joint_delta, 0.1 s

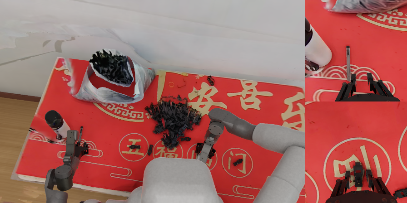R joints 87 36 -123 -90 1 -20 56, 323 -161 19, -25 9 -96, 36 93 -1, 33. L joints 50 33 -29 -125 -45 36 3, 326 405 77, 74 3 -67, 4 -100 -1, 24. Camera -38 57 1239, 46 3 -89, 6 -100 0

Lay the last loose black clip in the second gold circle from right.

R527515507476518502523501 L500500500500500500500501
